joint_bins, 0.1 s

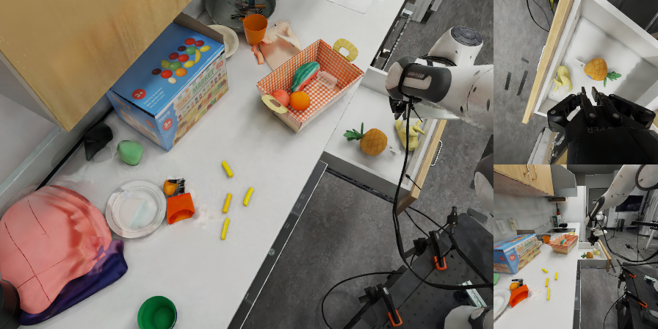R joints 13 33 -46 -117 37 140 -14, 517 -321 -3, 6 -4 -100, 68 74 1, 22. Camera 348 439 906, 34 -29 -89, -65 -76 0

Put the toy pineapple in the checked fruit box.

127 129 129 130 127 126 127 62
